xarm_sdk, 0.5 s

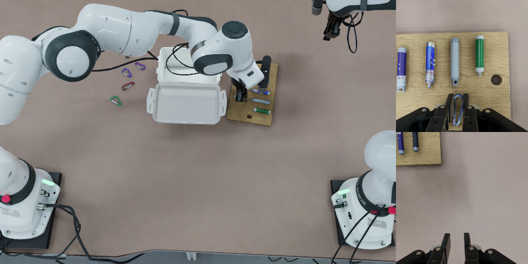R 546 -444 159, 0 -1 -100, 98 -17 0, 23. L 359 -164 34, -4 -19 -98, -98 18 0, 17. Camera -271 -11 1123, 41 1 -91, 3 -100 1
right.set_servo_cartesian([546.4, -444.0, 159.2, -179.9, 0.4, 80.0])
right.set_gripper_position(219)
left.set_servo_cartesian([358.6, -163.5, 34.4, 179.8, -11.4, -100.2])
left.set_gripper_position(166)

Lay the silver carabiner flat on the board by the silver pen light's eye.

right.set_servo_cartesian([546.4, -444.1, 159.4, -179.9, 0.3, 80.0])
right.set_gripper_position(224)
left.set_servo_cartesian([361.8, -174.6, 27.9, 179.9, -11.5, -99.9])
left.set_gripper_position(0)
